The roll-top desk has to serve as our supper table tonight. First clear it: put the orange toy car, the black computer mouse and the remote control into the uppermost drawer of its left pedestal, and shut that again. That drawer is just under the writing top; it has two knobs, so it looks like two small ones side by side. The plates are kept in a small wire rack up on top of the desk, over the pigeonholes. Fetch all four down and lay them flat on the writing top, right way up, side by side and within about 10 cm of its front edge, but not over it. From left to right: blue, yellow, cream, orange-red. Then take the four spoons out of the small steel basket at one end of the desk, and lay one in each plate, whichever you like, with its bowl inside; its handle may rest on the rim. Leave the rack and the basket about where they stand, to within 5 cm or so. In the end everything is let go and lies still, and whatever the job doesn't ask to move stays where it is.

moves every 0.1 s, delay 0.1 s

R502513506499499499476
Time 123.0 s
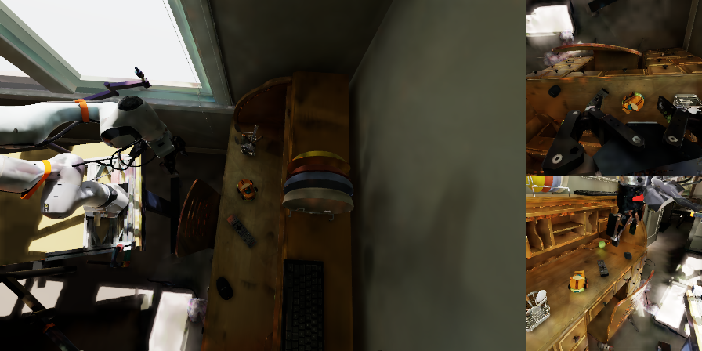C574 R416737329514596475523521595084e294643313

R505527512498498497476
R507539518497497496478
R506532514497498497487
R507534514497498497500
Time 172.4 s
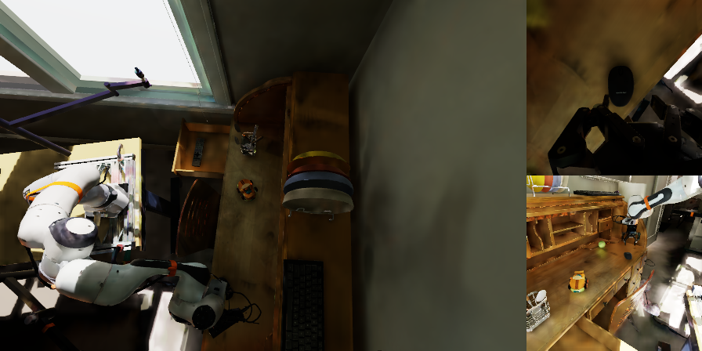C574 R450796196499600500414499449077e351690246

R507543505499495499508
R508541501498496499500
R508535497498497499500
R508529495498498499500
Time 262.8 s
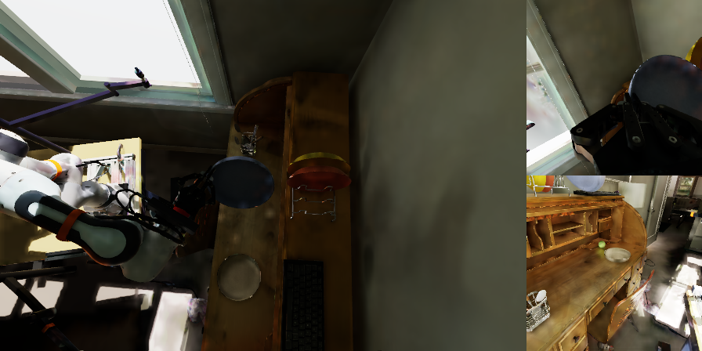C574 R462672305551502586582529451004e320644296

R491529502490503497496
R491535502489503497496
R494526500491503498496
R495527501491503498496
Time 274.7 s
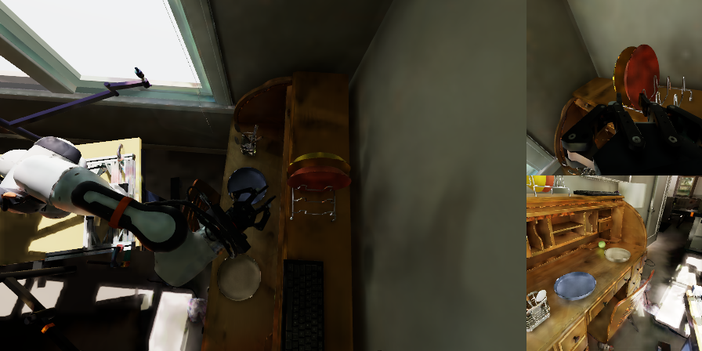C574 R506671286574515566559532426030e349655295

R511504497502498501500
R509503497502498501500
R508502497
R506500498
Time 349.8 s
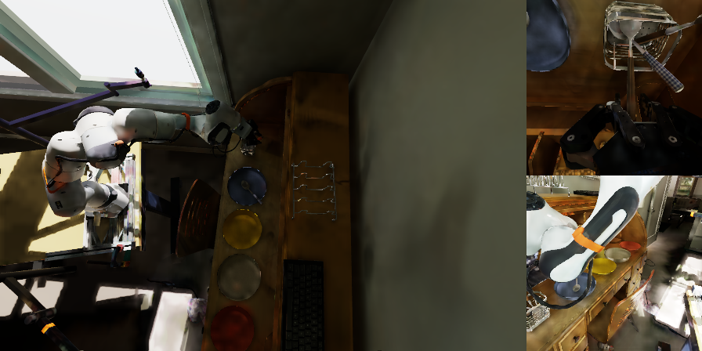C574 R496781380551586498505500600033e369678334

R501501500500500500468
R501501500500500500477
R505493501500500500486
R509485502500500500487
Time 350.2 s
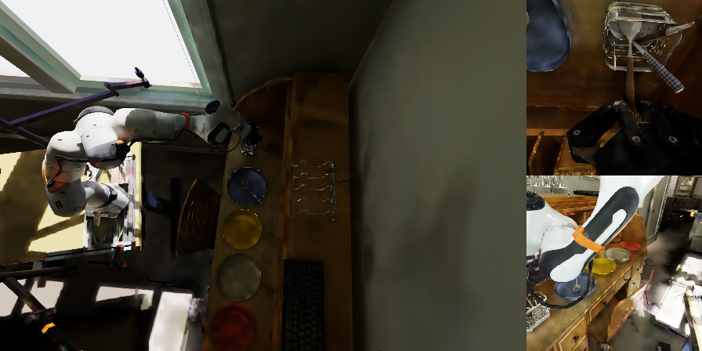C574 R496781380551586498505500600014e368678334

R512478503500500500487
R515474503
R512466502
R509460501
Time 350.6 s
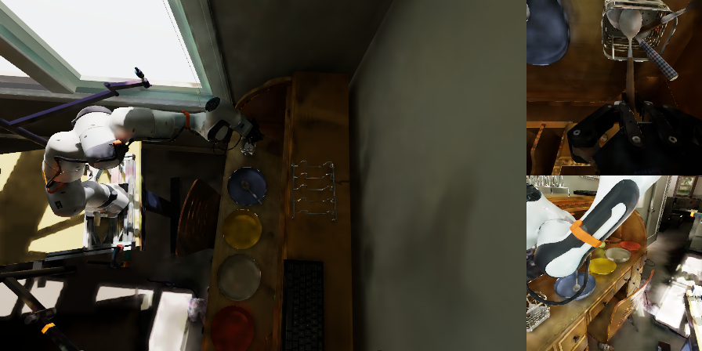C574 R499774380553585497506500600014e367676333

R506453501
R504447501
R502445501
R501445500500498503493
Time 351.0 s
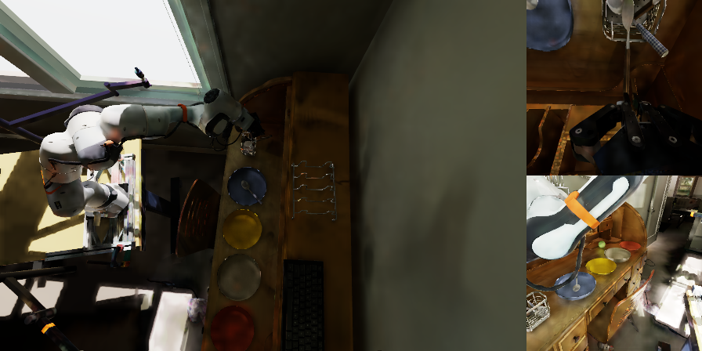C574 R500759380553585497506500600001e365672331

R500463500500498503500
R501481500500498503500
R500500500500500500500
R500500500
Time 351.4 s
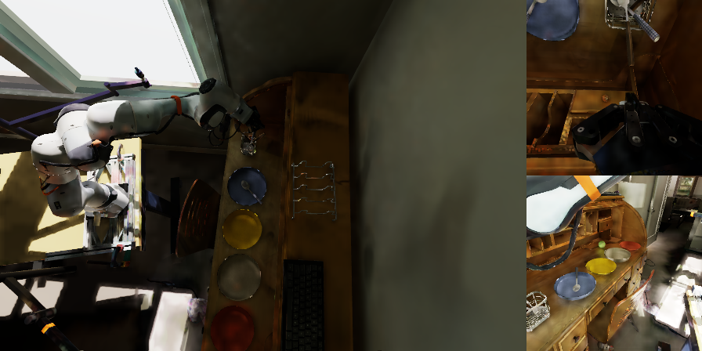C574 R500749380553585497506500600000e362668330

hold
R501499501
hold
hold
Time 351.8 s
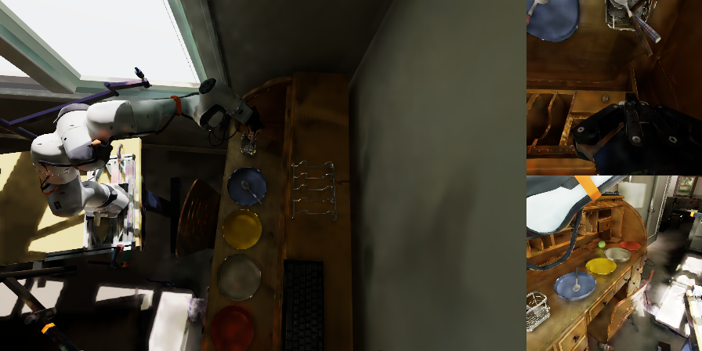C574 R499749380553585497506500600000e362668329

hold
R501503501503494501526
R500506501505487502526
R499511501508480503524
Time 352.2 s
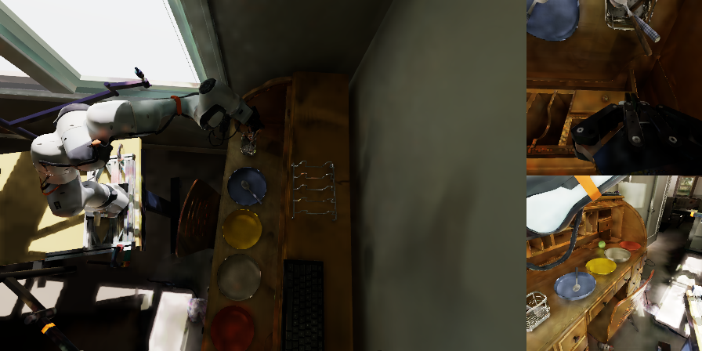C574 R499750381553585500502499600011e363668328

R499513498509477504515
R499513497510476504507
R498512499510475504500
R499513502511474503500
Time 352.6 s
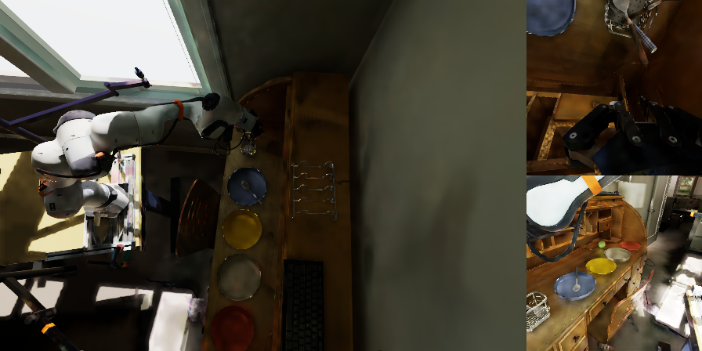C574 R498753379547587518481490598027e365668320

R501514504511474502500
R503515504512475501500
R504515504513475501500
R504514503514475501500
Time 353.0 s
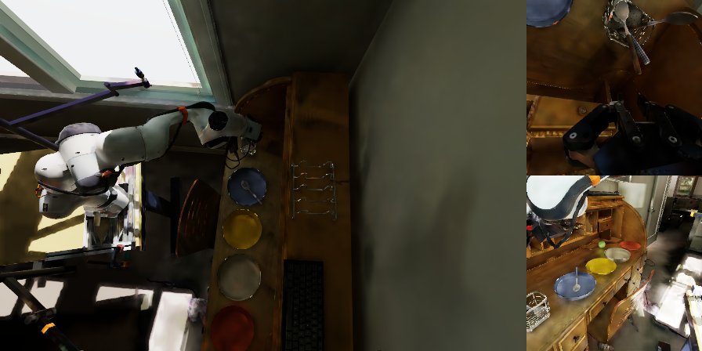C574 R496757380537586536458481589027e369671309

R505513503515475500500
R508510502516476499500
R510509503517476499500
R511508503517477498500
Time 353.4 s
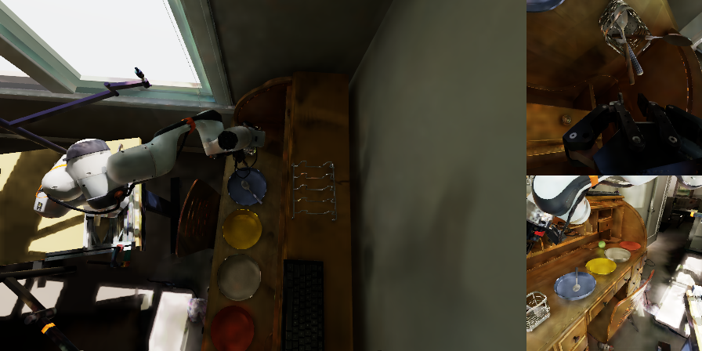C574 R494762380526582552438472574027e374678299

R511508503518477498500
R512506502519479497500
R512505501518481497500
R513503500517484497500
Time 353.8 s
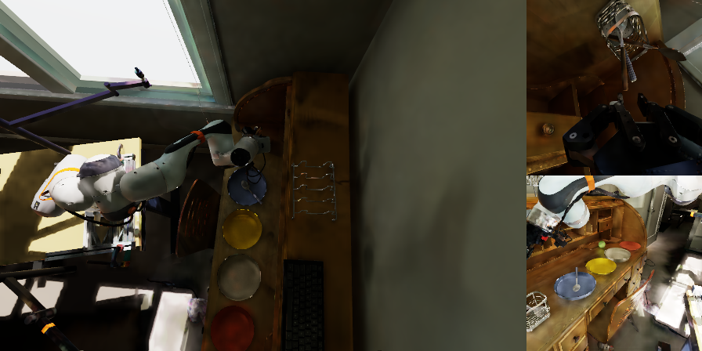C574 R493766380513574566424465554027e379688292

R512502500516485498500
R512502500516485498500
R512501499515486498500
R513499498513491498500
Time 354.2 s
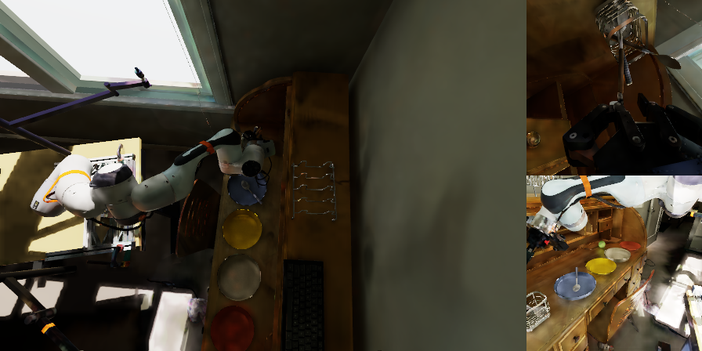C574 R492768381502567574416461538027e383697289

R514498497510495498500
R513497498507498498500
R511496499506499498500
R510495499505500499500
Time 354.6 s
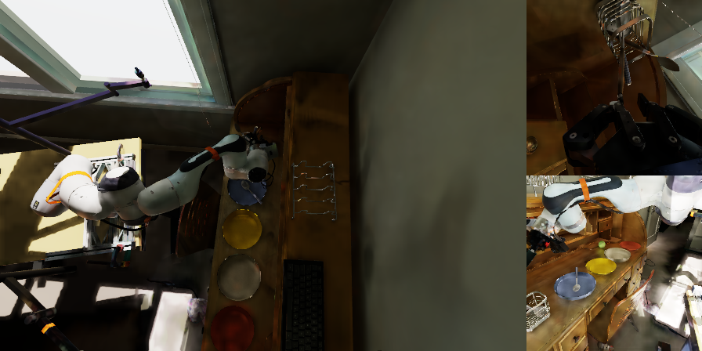C574 R493769381500564577415460533027e384702289

R509495498504500499500
R509497497504500499500
R507498497503500499500
R505499498
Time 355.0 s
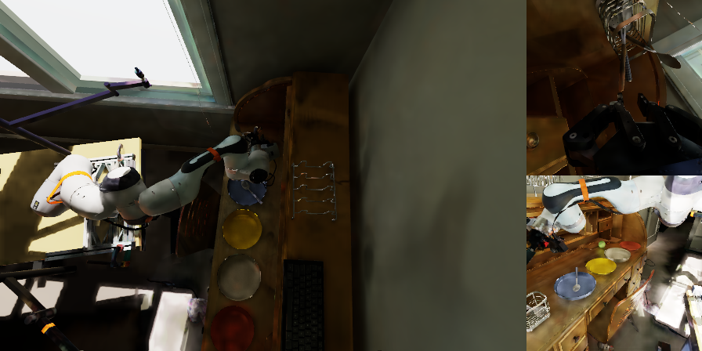C574 R495768380500561579414460531027e385704290

R502499499
hold
hold
hold
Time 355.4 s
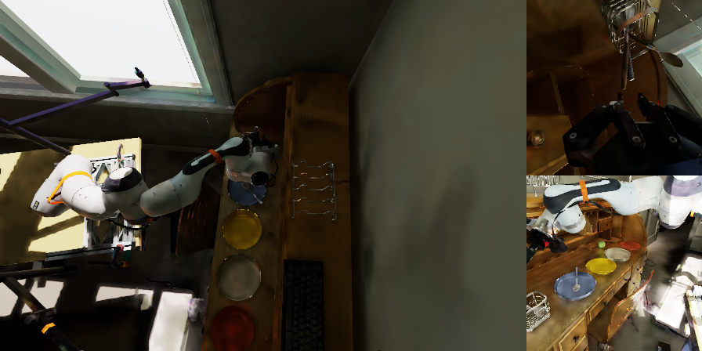C574 R496768380500560580414459531027e385705290

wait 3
R498514506498501502500
R497525512496502503500
R497526513496502503500
R499527517497502503500
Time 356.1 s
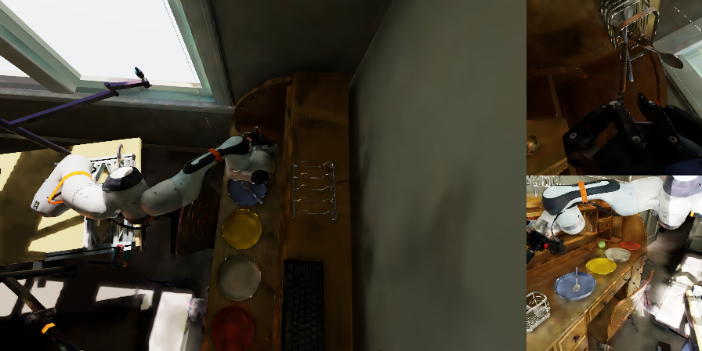C574 R494771383498561579414458530027e385706291

R503524517497503501500
R506521516498504501500
R508519514498504500500
R508517512498504500500
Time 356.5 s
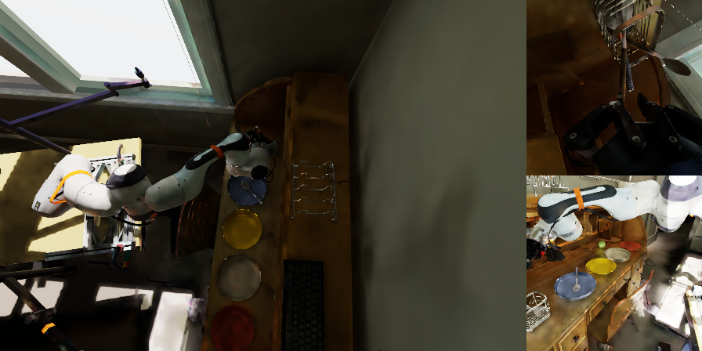C574 R493776388497561579415457530027e386709294

R509515509497504500500
R508514507497503500500
R508513506497503500500
R508512506497503500500
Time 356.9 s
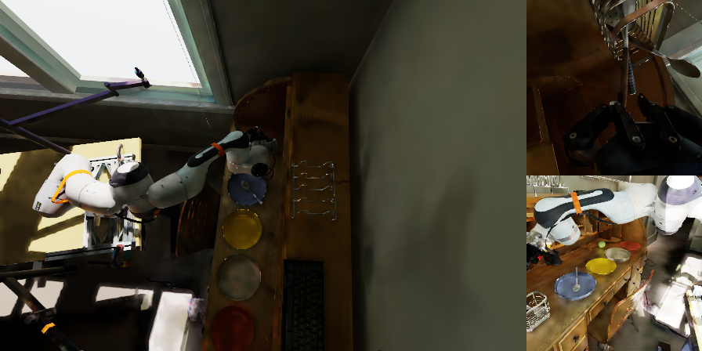C574 R493779391497561579415457530027e387711297

R508513506497503500500
R507512504497503500500
R507511501497503500500
R507509499497504500500
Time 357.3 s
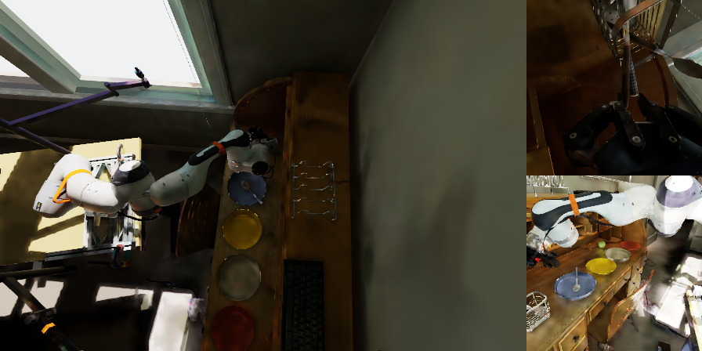C574 R493780394497561579415457530027e388712298

R507508498497504500500
R507507498497503500500
R506507498497503500500
R505506499498503500500
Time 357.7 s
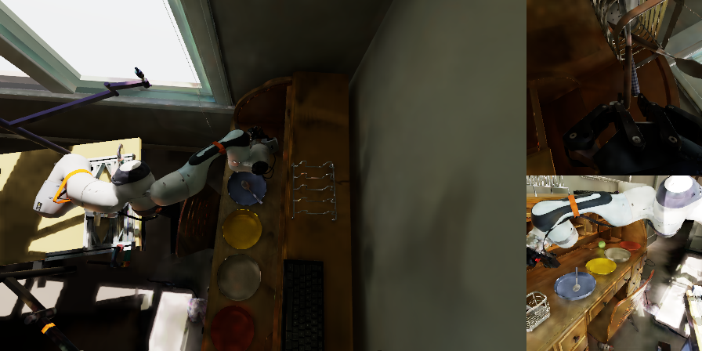C574 R494781393498562579415457531027e388713299

R504505500
R502503500
hold
hold
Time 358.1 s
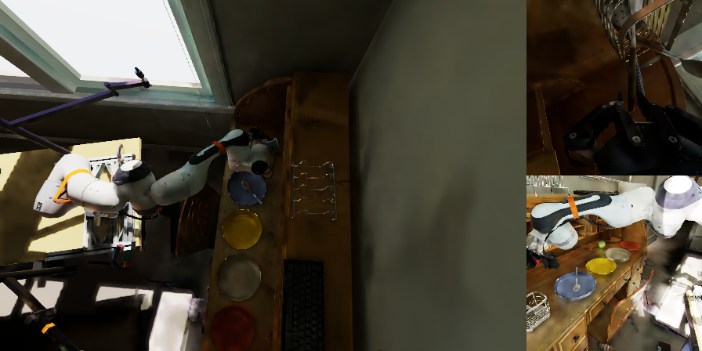C574 R495782393500563578416458534027e388713299

hold
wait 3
R499500500500499500474
R499500500500499500474
R499500500500499500476
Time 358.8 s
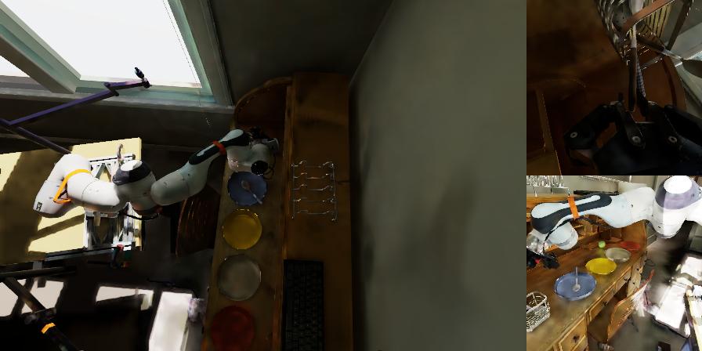C574 R495782393500563578416458534015e388713299

R499500500500499500485
R502492502500499500488
R505484505500499500488
R508477508500499500488
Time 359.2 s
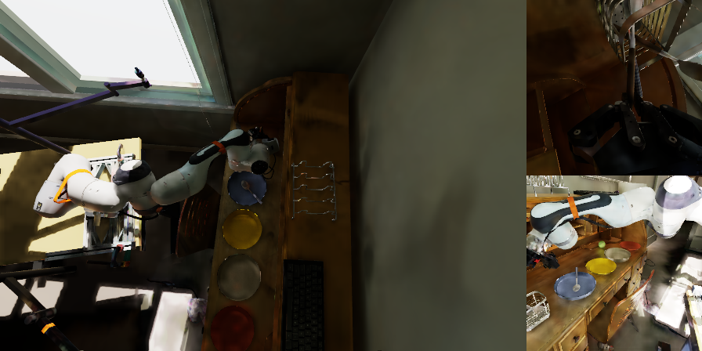C574 R496781393500563578416458534013e388713300

R509473509
R506465507
R503458504
R499450501
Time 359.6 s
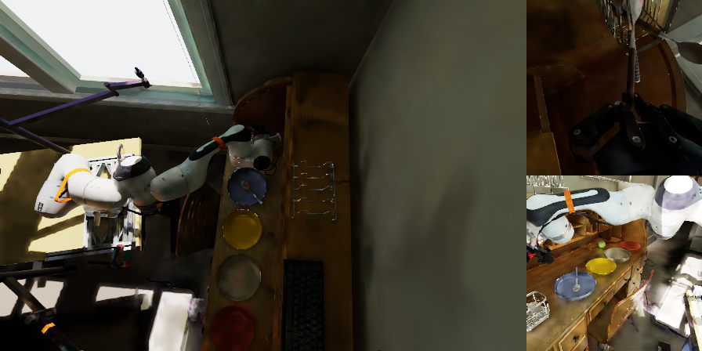C574 R499773396501563578415459534013e388712303

R497443499
R495440498
R494439498
R493457498
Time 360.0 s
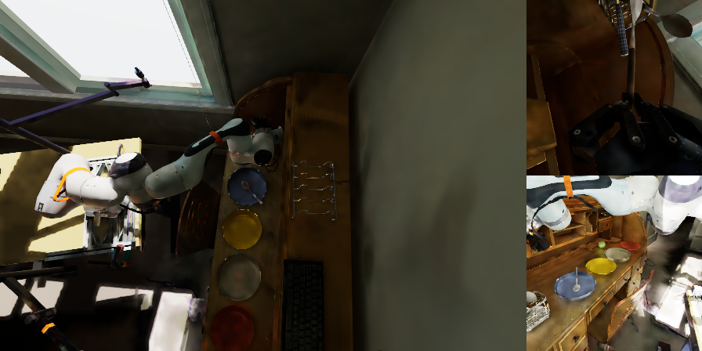C574 R499758397501563578415459534013e387708304

R500500500500500500490
R500500500
R501503500
R501502500
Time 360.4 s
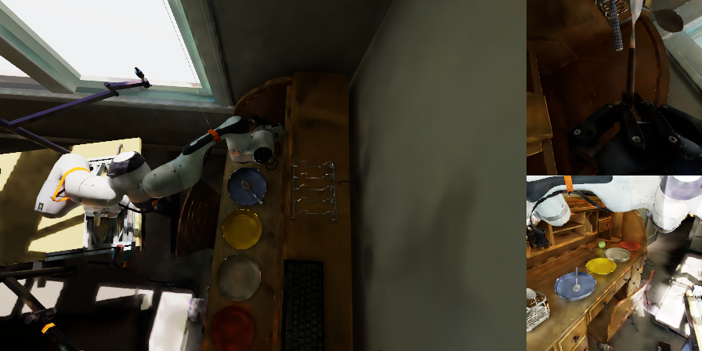C574 R499758397500563578415459534013e387706305

hold
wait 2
R484489496500499499490
R466479492
R457481478496493498490
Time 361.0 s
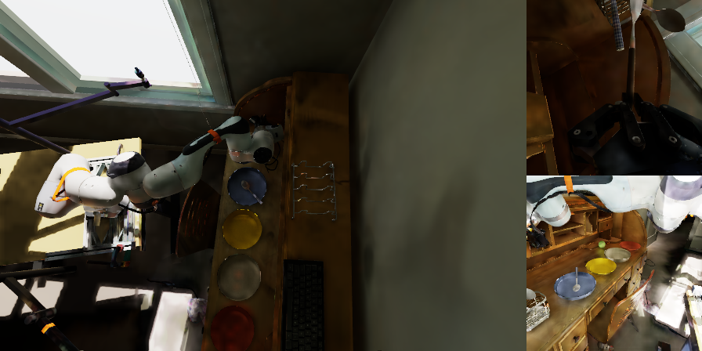C574 R499757397502562578415459534013e386704302

R452487464491488497490
R456496459489487497490
R459505456487485497490
R462510455487483496490
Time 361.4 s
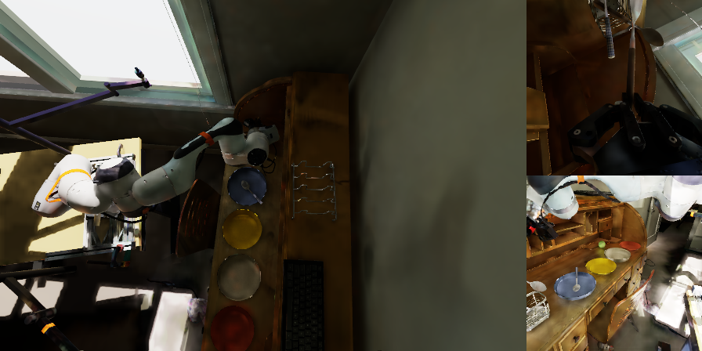C574 R491754388497568574411465529013e383696294

R467511461488484497490
R469512459488484497490
R469512456487483496490
R472510460488484496490
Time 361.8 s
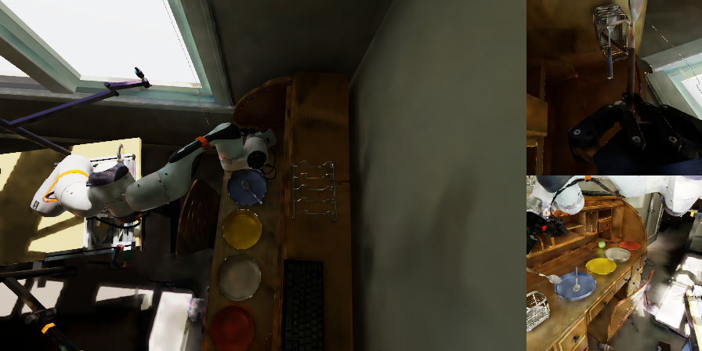C574 R486757377491575565406471520013e381693290

R471510457488484496490
R471510454487483497490
R472509458488484497490
R472509456488483498490
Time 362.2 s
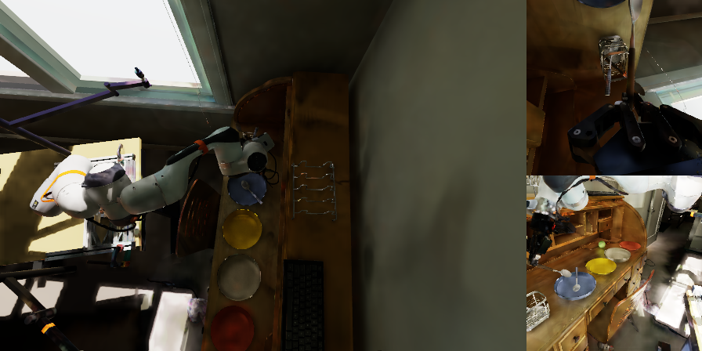C574 R482761365486582555403477510013e379690288

R470510454487482498490
R472509458488484498490
R472509456488483498490
R470509453488482499490
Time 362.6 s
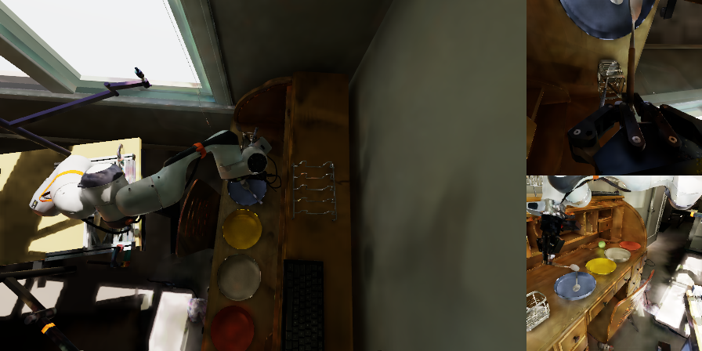C574 R478764354482588544402481498013e378688286

R471508457489483499490
R471508455489482500490
R470508453489481500490
R472507457490483501490
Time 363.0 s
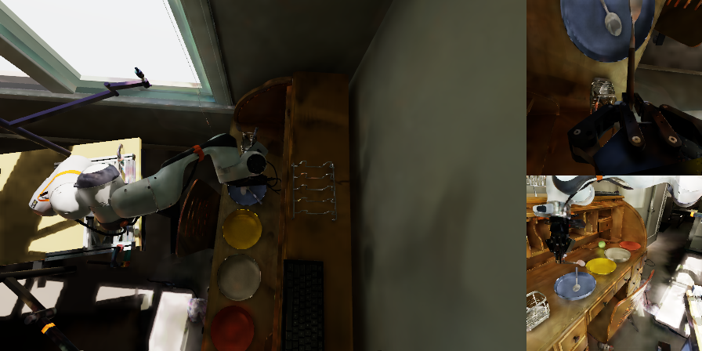C574 R473768342478592532403482485013e377686285

R471507456490482501490
R470508454489481502490
R471507458490483502490
R471507456490482503490
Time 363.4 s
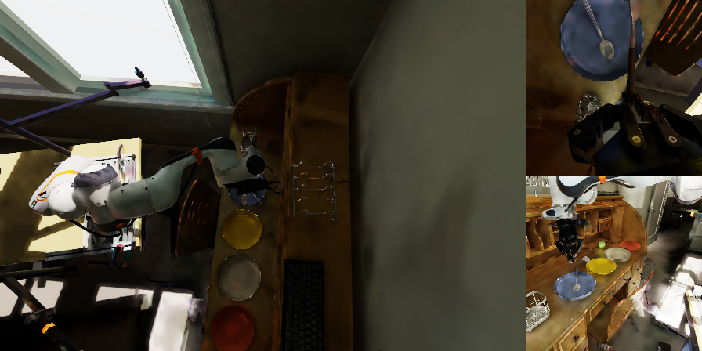C574 R469771331474595520406480472013e375684284

R470507454490481503490
R472506458491483503490
R471506456491482504490
R470506454490481504490
